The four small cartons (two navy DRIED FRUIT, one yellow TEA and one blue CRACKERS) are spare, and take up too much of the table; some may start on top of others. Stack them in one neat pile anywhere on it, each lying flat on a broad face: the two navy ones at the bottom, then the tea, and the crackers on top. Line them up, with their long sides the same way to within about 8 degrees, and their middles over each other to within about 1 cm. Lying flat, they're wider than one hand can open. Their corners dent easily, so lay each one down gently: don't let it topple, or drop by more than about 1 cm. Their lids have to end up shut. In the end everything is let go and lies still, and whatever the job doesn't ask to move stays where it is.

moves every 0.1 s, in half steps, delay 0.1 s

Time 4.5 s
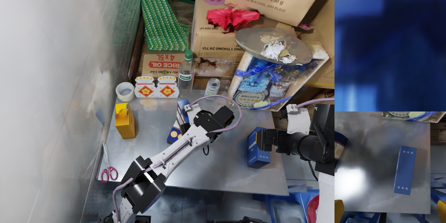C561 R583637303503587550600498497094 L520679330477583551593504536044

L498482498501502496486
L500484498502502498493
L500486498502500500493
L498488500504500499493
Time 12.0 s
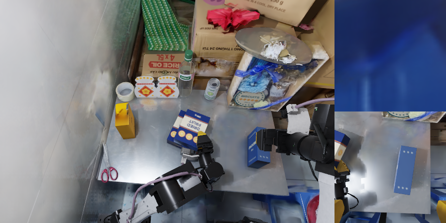C561 R583637303503587550600498497094 L532696328482501598500400502068

hold
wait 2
L514500477
L529496453
L541482432
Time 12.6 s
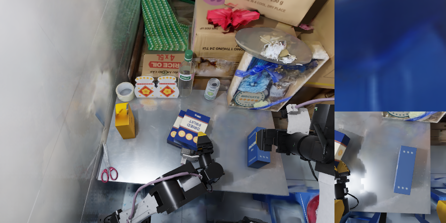C561 R583637303503587550600498497094 L534697326484502599502400503068

L539464424
L518426431498492511500
L503392436494494528500
L476366452487496537500
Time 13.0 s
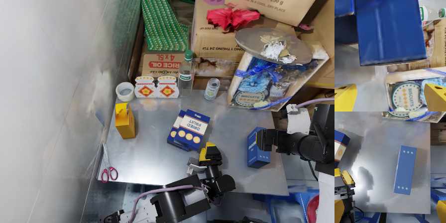C561 R583637303503587550600498497094 L539697315486505599518402508068

L452356467486496540500
R489514506500488502500 L433360483483498534500
R478528513500476502500 L432370490478502533500
R464550522501456506500 L428382499472506532525
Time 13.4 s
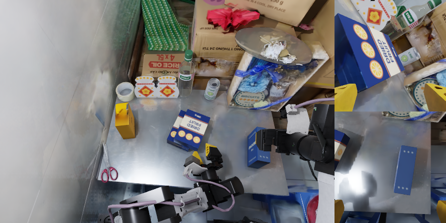C561 R582639304503587549600498498094 L529681308483515597558421522068

R450562527504440509500 L422390508468508531525
R439572529506428511500 L402402518461512537512
R433576530511422512500 L394412520454516544500
R431578533513420514500 L380424521448524546500
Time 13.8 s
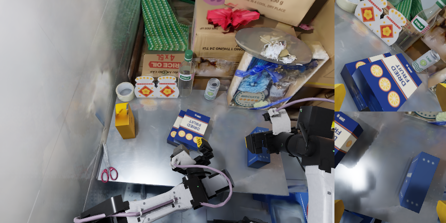C561 R577651308487587548597501524094 L512668308480532592576446536093

R427584534513418516500 L374434522444530544500
R425588534516418519500 L362448525441538541500
R423590532519418521500 L360458525438544537500
R413592534523418522500 L361476527439552529500
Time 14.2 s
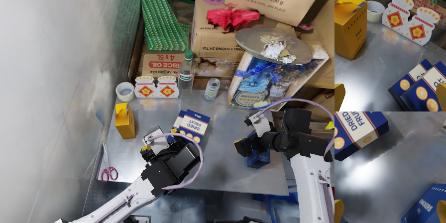C561 R569666315464583543582505558094 L486661312475556579587478543093

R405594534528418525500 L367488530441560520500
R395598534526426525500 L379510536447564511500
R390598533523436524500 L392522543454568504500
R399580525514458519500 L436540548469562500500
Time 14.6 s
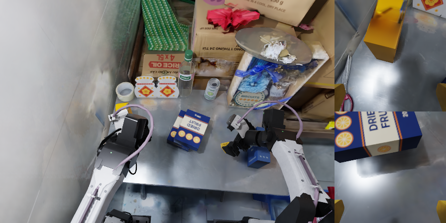C561 R554687324441573534551501586094 L454665317481581555594500533093

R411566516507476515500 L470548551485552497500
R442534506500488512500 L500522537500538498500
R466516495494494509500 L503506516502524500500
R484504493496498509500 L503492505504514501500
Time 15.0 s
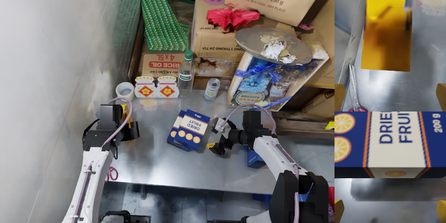C561 R545695326435570531542499591094 L451673323492587549599501514093

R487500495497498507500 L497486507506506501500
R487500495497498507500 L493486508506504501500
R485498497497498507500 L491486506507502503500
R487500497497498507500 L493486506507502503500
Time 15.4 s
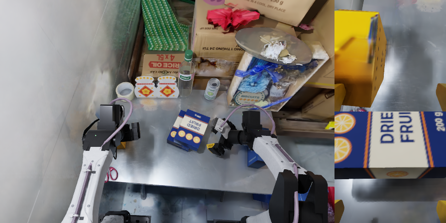C561 R544695326435569531542500591094 L451672323494587550599500512093

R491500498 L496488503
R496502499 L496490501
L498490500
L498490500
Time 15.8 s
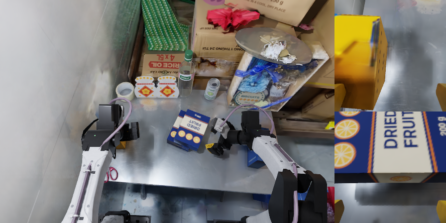C561 R543695326433568530542502591094 L450672324494586550599501511093

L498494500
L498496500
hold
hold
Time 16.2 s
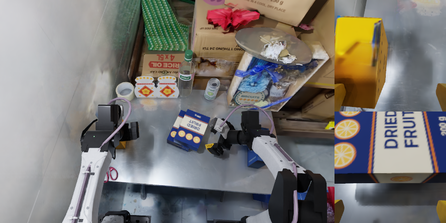C561 R543695326433568529542502591094 L450671324494586551599501511093

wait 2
R491504504
R479508508
R471508510
R472508512
R477506515
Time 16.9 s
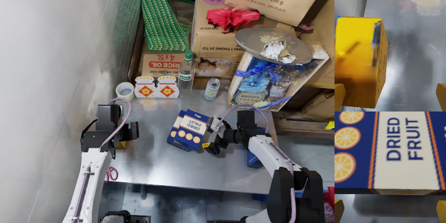C561 R538696327431567529540501592094 L450671324494586551599501511093

R479504519
R478498521
R477492525
R477488529
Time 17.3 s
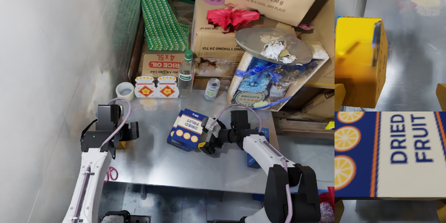C561 R535698328432568527540504591094 L450671324494586551599501511093

R480484533505502497500
R485480534508502498500
R489478533508502498500
R494478530508502498500
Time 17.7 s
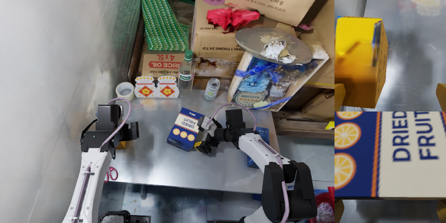C561 R531699329432568526540505591094 L450671324494586551599501511093

R497478527507502496500
R499480525509502496500
R501480524509502496500
R501480524508502498500
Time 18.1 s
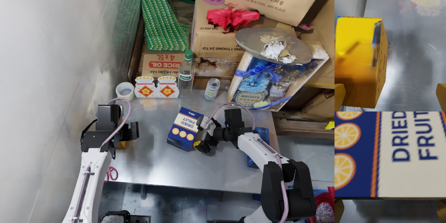C561 R531699329432568526540505591094 L450671324494586551599501511093

R501480524508502498500
R500482520508502498500
R500488512
R501494506
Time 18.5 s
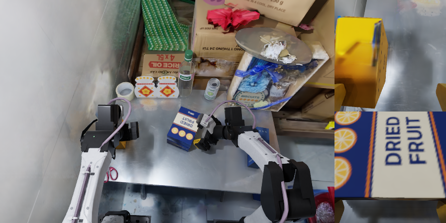C561 R530697331433568528541503591094 L450671324494586551599501511093

R501494504
R501496504
R500496502
hold
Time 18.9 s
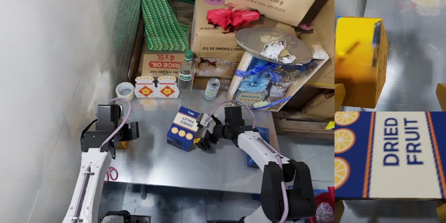C561 R531697332433568529541502591094 L450671324494586551599501511093

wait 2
R506492499 L489496498500502500493
R511488496 L476492495500504500493
R532466487 L460492492500510500490
R553446479 L453492489500516498493
R581414475506500501500 L461508488500520498500
